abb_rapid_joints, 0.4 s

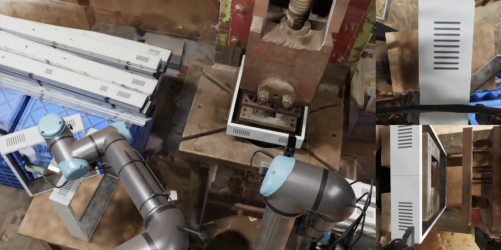R joints 81 -67 148 -248 -84 88, 527 -116 319, 97 -4 -23, 23 0 97, 87. L joints 132 -98 109 -106 -96 52, 259 582 369, 13 -2 -99, 17 99 0, 87. Camera -392 69 1784, 53 11 -84, 21 -98 0
T_ROB_R: MoveAbsJ [81.3,-66.7,148.1,-247.6,-84.4,88.3], vmax, fine, tool0;
T_ROB_R: g_MoveTo 87.2;
T_ROB_L: MoveAbsJ [132.4,-97.7,108.9,-106.0,-96.3,52.3], vmax, fine, tool0;
T_ROB_L: g_MoveTo 87.3;

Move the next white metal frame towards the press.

T_ROB_R: g_MoveTo 87.5;
T_ROB_L: MoveAbsJ [132.3,-97.3,110.9,-108.4,-96.2,52.2], vmax, fine, tool0;
T_ROB_L: g_MoveTo 87.2;
